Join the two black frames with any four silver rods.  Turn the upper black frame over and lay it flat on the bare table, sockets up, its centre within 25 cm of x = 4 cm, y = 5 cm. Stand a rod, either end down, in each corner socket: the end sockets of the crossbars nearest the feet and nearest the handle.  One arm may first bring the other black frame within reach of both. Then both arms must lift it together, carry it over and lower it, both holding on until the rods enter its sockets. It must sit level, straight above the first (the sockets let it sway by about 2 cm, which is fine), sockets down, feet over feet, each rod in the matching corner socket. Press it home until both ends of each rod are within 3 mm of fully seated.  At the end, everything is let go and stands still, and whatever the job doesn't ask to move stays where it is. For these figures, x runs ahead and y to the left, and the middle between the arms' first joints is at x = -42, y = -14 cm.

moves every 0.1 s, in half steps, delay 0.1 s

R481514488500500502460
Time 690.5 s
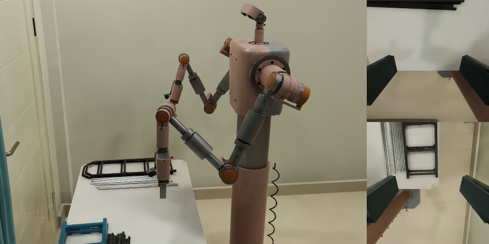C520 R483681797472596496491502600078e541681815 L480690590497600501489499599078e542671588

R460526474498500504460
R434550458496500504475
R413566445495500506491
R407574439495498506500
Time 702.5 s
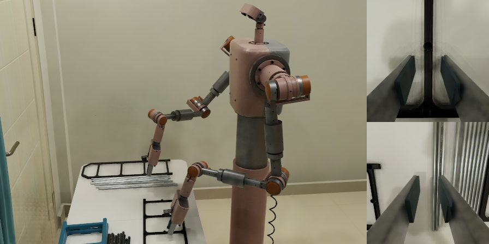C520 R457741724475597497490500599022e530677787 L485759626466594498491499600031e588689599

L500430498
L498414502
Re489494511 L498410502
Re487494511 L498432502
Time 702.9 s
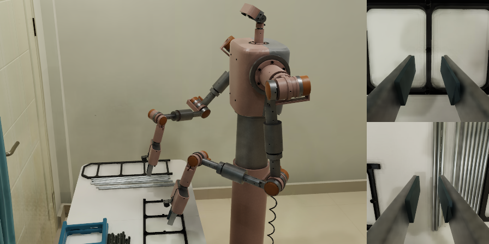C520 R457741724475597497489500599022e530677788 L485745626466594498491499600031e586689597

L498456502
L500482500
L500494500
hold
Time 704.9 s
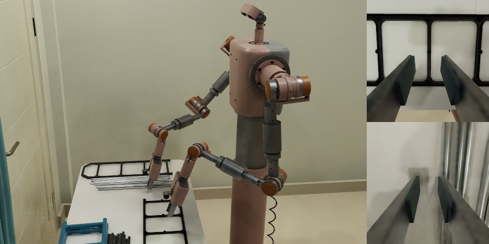C520 R457757720474597498490500599022e529676785 L485737626466594498491499600031e584688597

R496484524
R497492512
R500498504
hold
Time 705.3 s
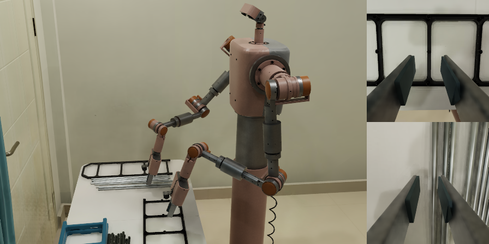C520 R456754723474596498490500600022e529677788 L485737626466594498491499600031e584688597

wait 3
R502512496500502500500
R503526490
R503526492
R502522496
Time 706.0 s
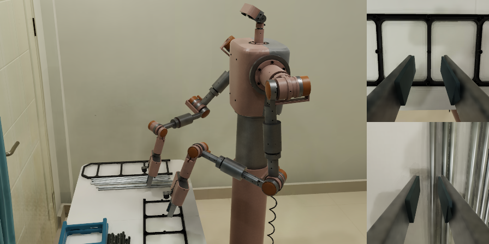C520 R456757724474596498491499600022e529677787 L485737626466594498491499600031e584688597

R503512492
R503504486
R502496482
R502492484e487490493
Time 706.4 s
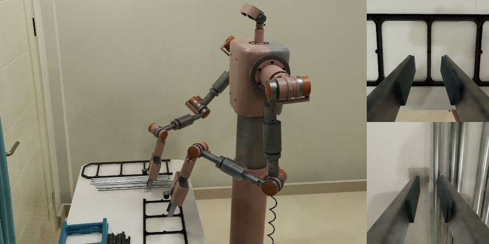C520 R457759722474596498491499600022e529677786 L485737626466594498491499600031e584688597

R500482502e485494513
R496474520
R498478524
R498486522
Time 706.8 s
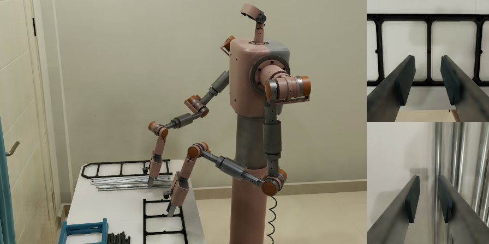C520 R458755721474597498491500600022e528676787 L485737626466594498491499600031e584688597

R499494510
R498498504
hold
hold
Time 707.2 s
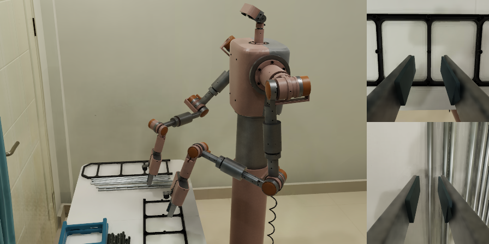C520 R457754723474596498491500600022e527676789 L485737626466594498491499600031e584688597

R500506500
R500512500
R500522500
R500530500
R500526500
R500518500
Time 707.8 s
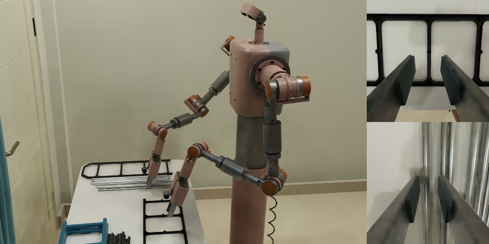C520 R456758725474596498492500600022e528676789 L485737626466594498491499600031e584688597

R500510500502500500478
R502506500502500500478 Le495498489
R500502500500500500493 Le493498487
R500500500500500500493e489494505
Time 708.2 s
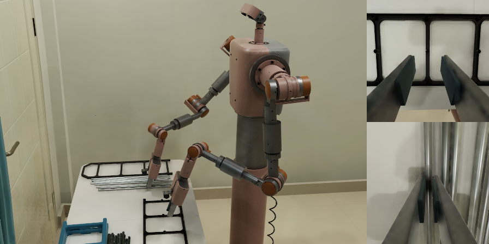C520 R456760724473596499491499600007e528676788 L485737626466594498492499600031e584688597

R500500500500500500493e489494505
hold
R500486500
R500472500
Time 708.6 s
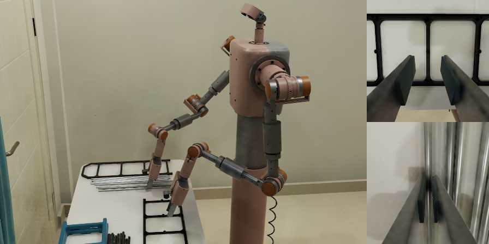C520 R457760723474596498491499600007e527676789 L485737626466594498492499600031e583688596

R507452493495496508493
R515440487490492517493
R532438479481484530493
R543444474474476540494
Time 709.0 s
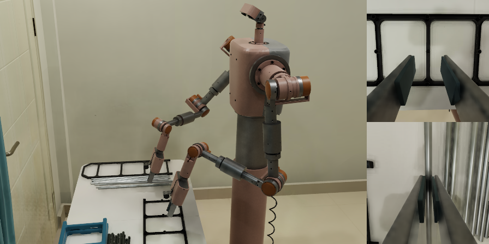C520 R458749721465593492486504599007e531678795 L485737626466594498492499600031e584688596

R553448471472474542494 L508494523501506506500
R555448471472476542493 L516488544505514515500
R555446469472474542493 L531482575508528525500
R557448469472474542494 L541476598509538531500
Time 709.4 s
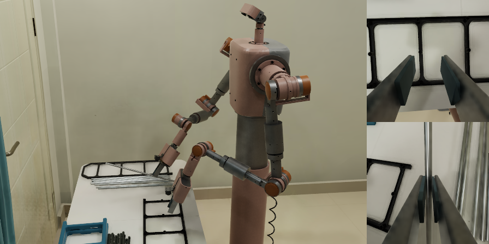C520 R466737715442574467467515593007e546684813 L487735632459591503499497600031e588688595

R557448469472474542494e584506562 L550472611511542533500
R561450470474474540494e588504551 L550472609513542533500
R561450470472476540494 L552474609511542533500
R557448469472476540494 L550474609511540533500
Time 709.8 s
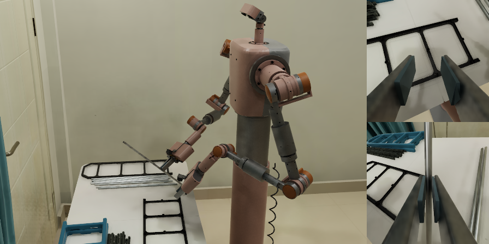C520 R476725708431545443445518581007e563685824 L495729654441577524530492595031e603687589

R559450469472474540494 L550472611511540533500
R557450469472474540494 L550472609511542533500
R555452471472476540494 L545480601511538531500
R555446467470476539494 L537484592509534529500
